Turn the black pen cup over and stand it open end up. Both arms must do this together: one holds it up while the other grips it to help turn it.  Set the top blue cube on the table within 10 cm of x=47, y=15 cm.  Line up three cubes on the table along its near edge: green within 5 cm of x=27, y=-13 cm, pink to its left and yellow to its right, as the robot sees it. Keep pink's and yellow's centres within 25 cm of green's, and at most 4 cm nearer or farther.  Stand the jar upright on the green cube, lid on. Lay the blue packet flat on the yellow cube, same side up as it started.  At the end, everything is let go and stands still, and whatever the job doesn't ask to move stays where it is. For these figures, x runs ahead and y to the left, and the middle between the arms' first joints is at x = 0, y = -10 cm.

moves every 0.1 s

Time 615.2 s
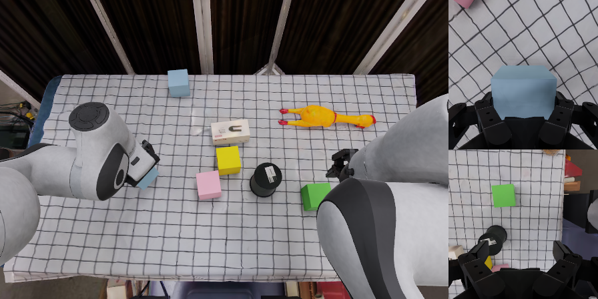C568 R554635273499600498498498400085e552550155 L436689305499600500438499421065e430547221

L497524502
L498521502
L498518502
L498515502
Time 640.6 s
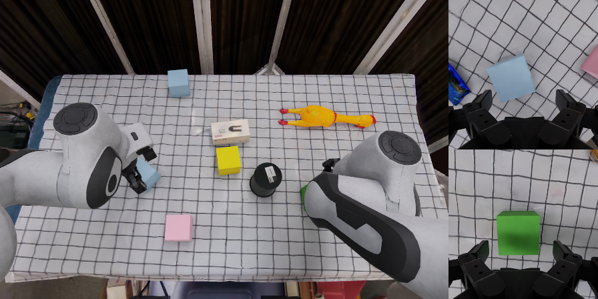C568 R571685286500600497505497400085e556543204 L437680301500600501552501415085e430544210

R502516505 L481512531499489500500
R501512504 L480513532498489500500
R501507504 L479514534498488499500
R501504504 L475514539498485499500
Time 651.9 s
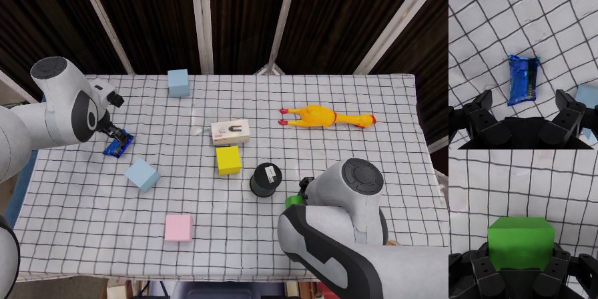C568 R555691276499600498505498400066e553542201 L411692335500600501586500450085e424559242

R460498479
R467498484
R464498486
R461498487
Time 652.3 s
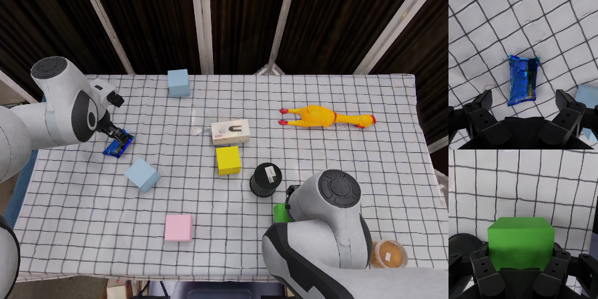C568 R545691271500600497505497400066e552542196 L411692335500600501586500450085e424559242

R455498486501503500490
R463499490
R461499491
R459499492
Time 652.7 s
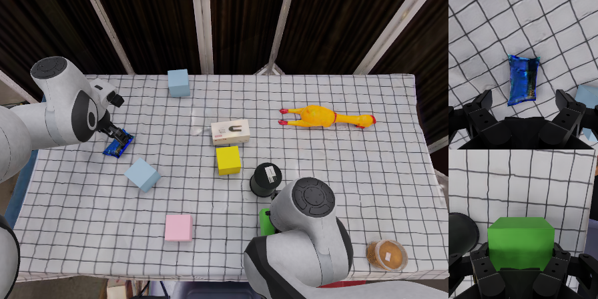C568 R534691267500600498504498400066e550542194 L411692335500600501586500450085e424559242

R453499491
R461498494
R458498496501502501490
R456498500501503501490
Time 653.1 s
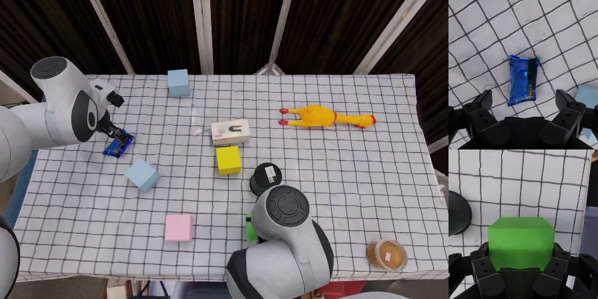C568 R524691264501600498504498400066e548542194 L411692335500600501586500450085e424559242

R449498501501503501490
R457500502
R454504502
R454508503498502501490
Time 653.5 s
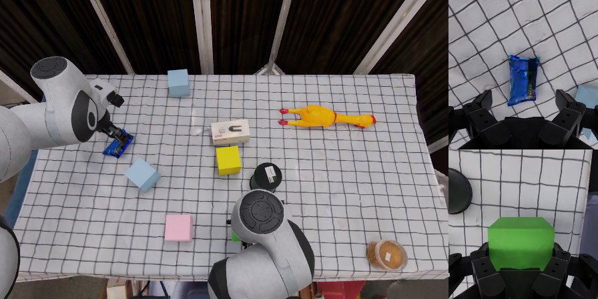C568 R512689264501600500502500400066e546542194 L411692335500600501586500450085e424559242

R453511503498502501490
R457511503498502501490
R466517504
R474520505
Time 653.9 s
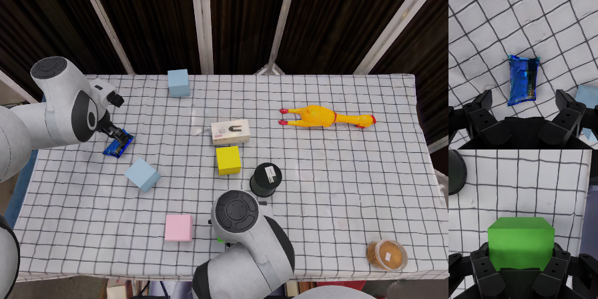C568 R503691264501600499501499400066e543543199 L411692335500600501586500450085e424559242

R479522505
R481522506
R483518506
R485516506
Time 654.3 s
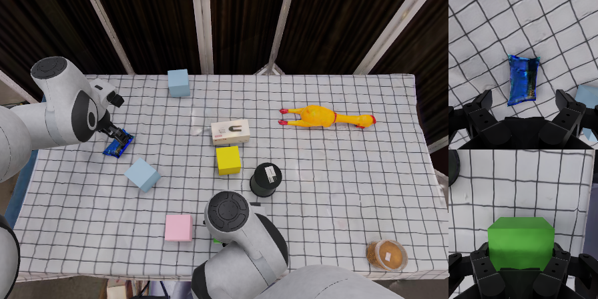C568 R501695263501600498501498400066e542544205 L411692335500600501586500450085e424559242

R487515507
R489516507
R490516507
R491515507
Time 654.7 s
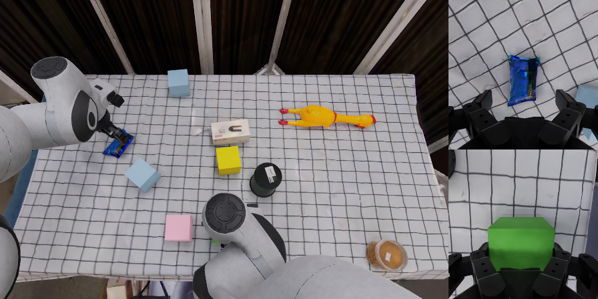C568 R500698263501600498501498400066e541545209 L411692335500600501586500450085e424559242

R492512508
R492510508
R492508508
R492507508
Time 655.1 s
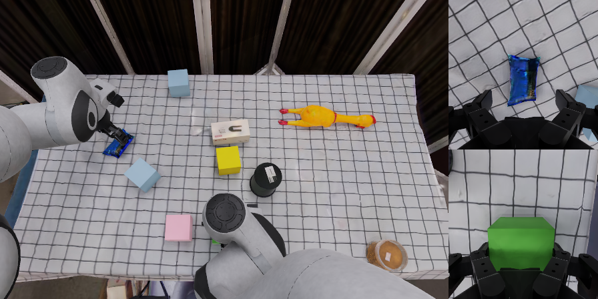C568 R500699263501600498501498400066e540545211 L411692335500600501586500450085e424559242

R492506508
R492506508
R493506506
R495505504
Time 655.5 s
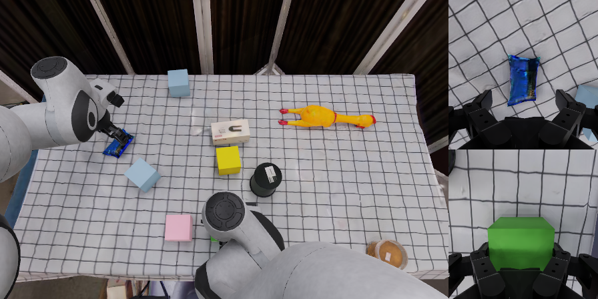C568 R499700265500600499500499400066e540546213 L411692335500600501586500450085e424559242

R496503501
R498501500
hold
R500498499
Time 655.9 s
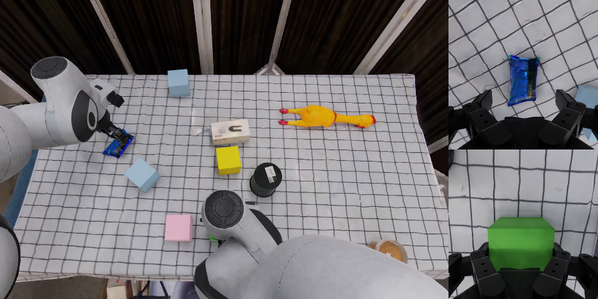C568 R498701265500600498500498400066e539547215 L411692335500600501586500450085e424559242

R500498499
R500498499
R501498499
R501498499
R501498499
R501498500
R501498500
R501498500
R501498500
R502498499
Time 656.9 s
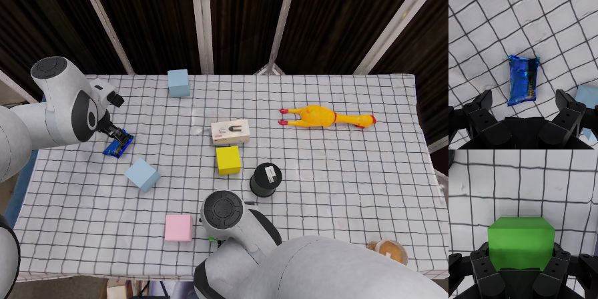C568 R498701265500600499500499400066e539547215 L411692335500600501586500450085e424559242

R502499499
R502500498
R502500498
R502500498
R501500498
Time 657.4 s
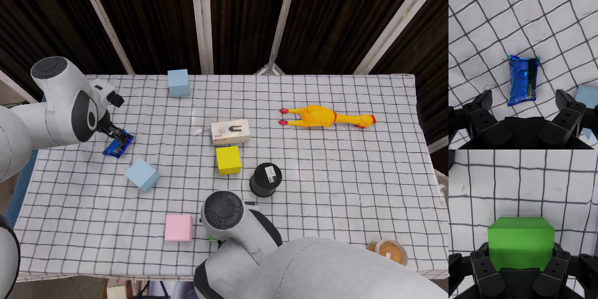C568 R498701265500600499500499400066e539546215 L411692335500600501586500450085e424559242

hold
R500500499500500500519
R500500500500500500519
R500500500500500500519
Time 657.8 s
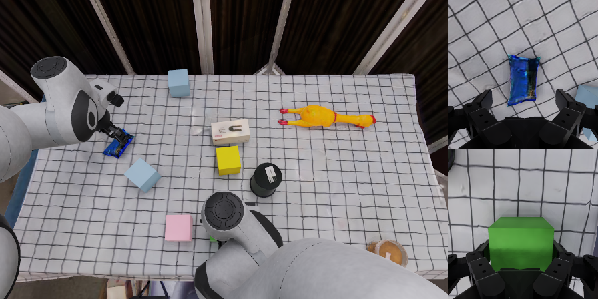C568 R498701265500600499500499400078e539546214 L411692335500600501586500450085e424559242

R500500500500500500512
hold
hold
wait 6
R500491500
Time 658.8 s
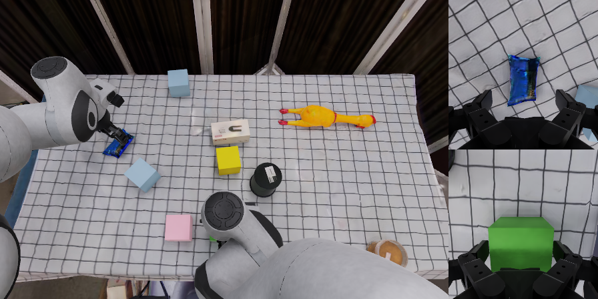C568 R498701265500600499500499400085e540546213 L411692335500600501586500450085e424559242

R500481500
R505462499
R511446497
R524448495
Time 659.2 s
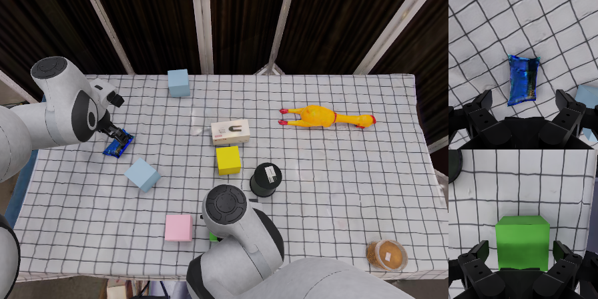C568 R499692266499600498498498400085e542544204 L411692335500600501586500450085e424559242

R536456492
R546467489
R538480489
R539488489
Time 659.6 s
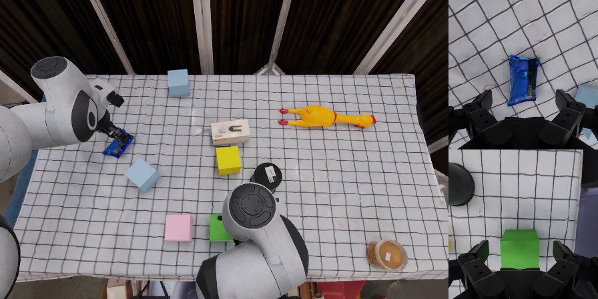C568 R510683264500600499499499400085e548542187 L411692335500600501586500450085e424559242

R541493489
R546496489
R538496492
R541497493
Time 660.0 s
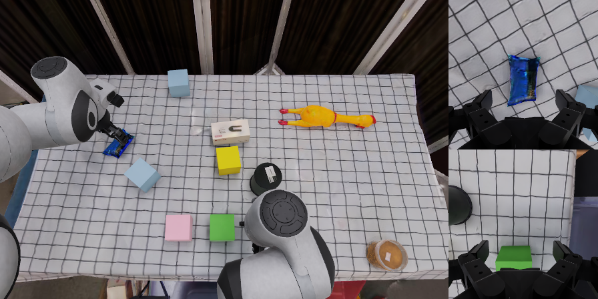C568 R521682261500600499499499400085e551543179 L411692335500600501586500450084e424559242

R543498493
R549499493
R541499494
R542499494e391538444
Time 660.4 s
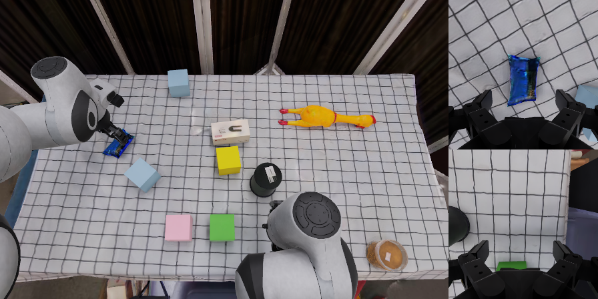C568 R531682259499600497499497400085e550544173 L411692335500600501586500450085e424559242

R545499493e361560442
R554500492502498498500e342584447
R552501494502498497500e360582459
R560501494502498496500e356603476
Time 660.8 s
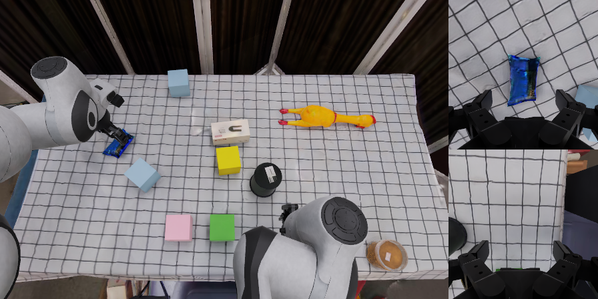C568 R538682257495600497499497400085e523554161 L411692335500600501586500450085e424559242

R564501495502498495500
R563498495502498495500
R547497497502498495500e418601517
R544498496502497496500e435590529
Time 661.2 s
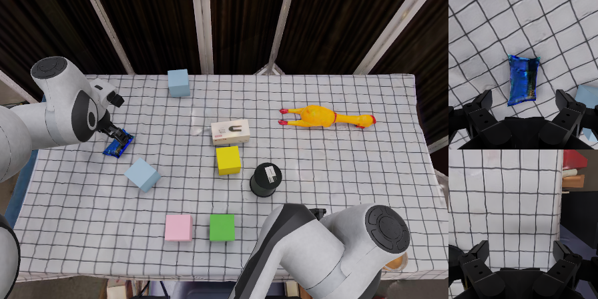C568 R555683254497600498498498400085e488582164 L411692335500600501586500450085e424559242

R545499495501497497500
R535500496501497497500
R523501497e481529526
R509503499
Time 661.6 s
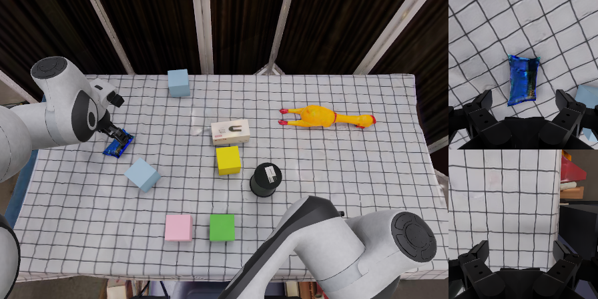C568 R565682253500600499498499400085e478597172 L411692335500600501586500450085e424559242

R502503500e495508507
R499504500e498503504
R499504499
R498504499
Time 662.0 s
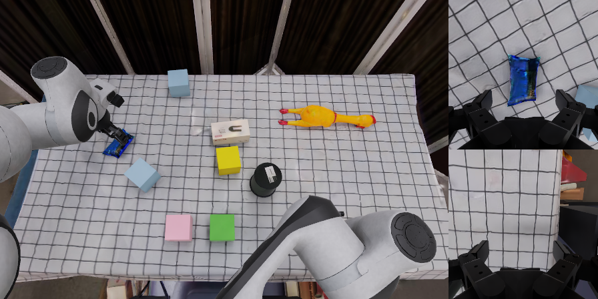C568 R565682253500600499500499400085e477599172 L411692335500600501586500450085e424559242

R500502500e499498505
R503500501e501494505
R502499502e502489505
hold
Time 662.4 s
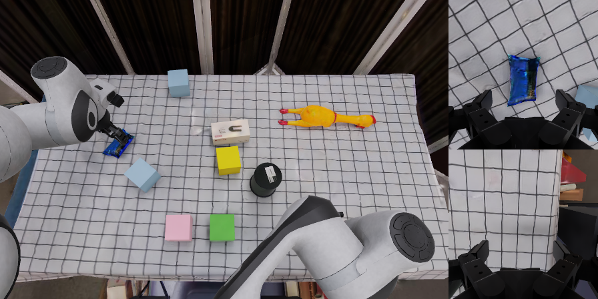C568 R565683253500600499501499400085e477601173 L411692335500600501586500450085e424559242

hold
hold
hold
hold
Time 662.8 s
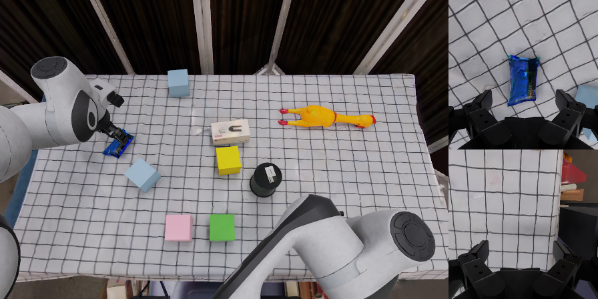C568 R565683253500600499501499400085e477601174 L411692335500600501586500450085e424559242

hold
hold
hold
hold
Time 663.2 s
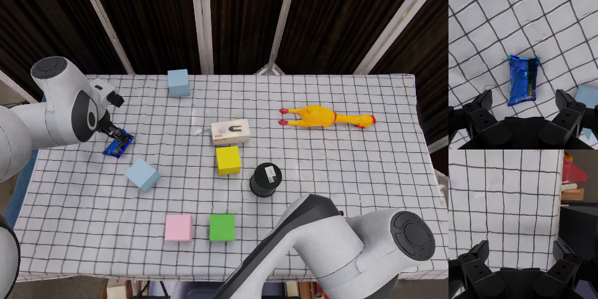C568 R565683253500600499501499400085e477600174 L411692335500600501586500450085e424559242

hold
hold
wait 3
R500499500e501499499
R500495501500502500500e504490498
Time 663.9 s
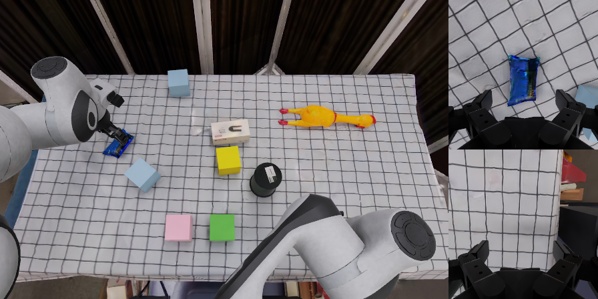C568 R565683253500600499501499400085e477598174 L411692335500600501586500450085e424559242

R500491503501503500500e509477496
R500486505501505501500e517461495
R499482506501506502500e526445493
R501481507501508504500e537432493
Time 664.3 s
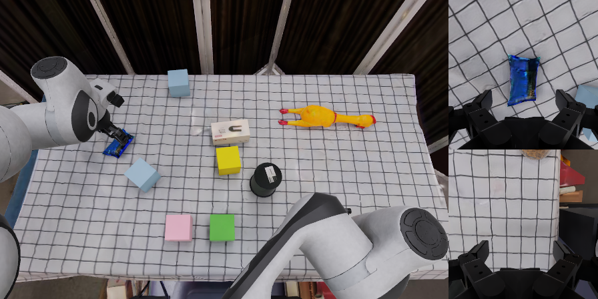C568 R568677254502600500497500400085e481590173 L411692335500600501586500450085e424559242

R504482508501510505500e548422495
R510485509501512506500e560416499
R517490509501513506500e571414505
R523497509501514506500e581416511
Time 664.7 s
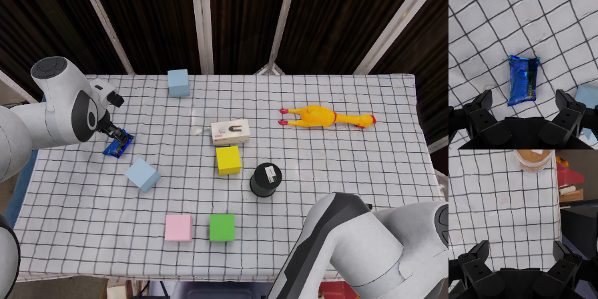C568 R575670256502600503485503401085e495570172 L411692335500600501586500450085e424559242

R529505509500515506500e589422518
R533514507499515506500e594430525
R536523505499516506500e597440532
R537531503498516506500e597451537
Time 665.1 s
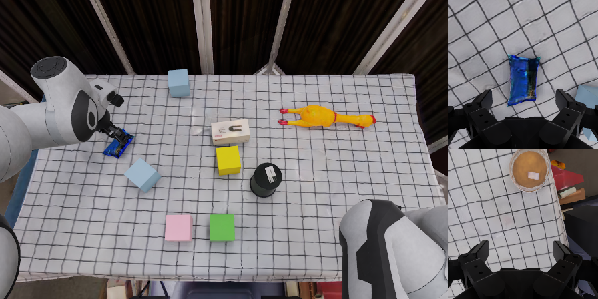C568 R589671256501600503471504404085e518552176 L411692335500600501586500450085e424559242

R537537500498515505500e593462541
R534541497497514504500e586472542
R531541495497513503500e578482542
R526539494497511502500e567489539
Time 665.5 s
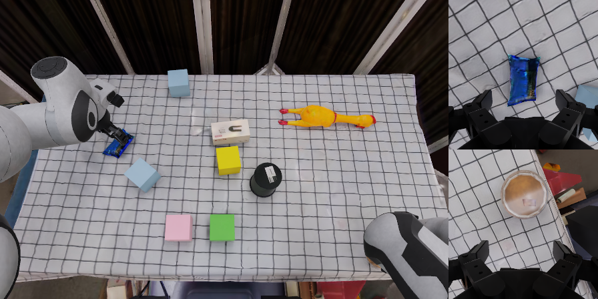C568 R602682252500600502458501409085e541543186 L411692335500600501586500450085e424559242

R521535494497510502500e556495534
R515528496497508501500e543498528
R508519499498505501500e529500520
R502511503499503500500e516500512
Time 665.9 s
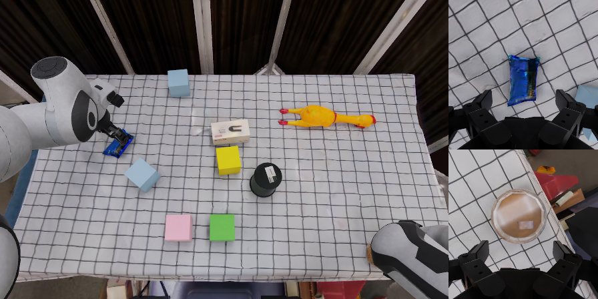C568 R607690249499600499451499413085e554542193 L411692335500600501586500450085e424559242

R498504506
R496501507
R496499506
R496499506
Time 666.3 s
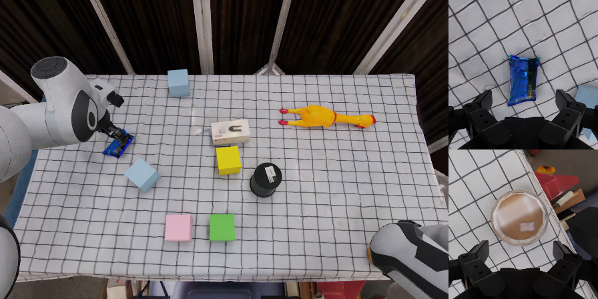C568 R608691249499600499450499413085e556542194 L411692335500600501586500450085e424559242

R496499505
R497499504
R498499503
hold
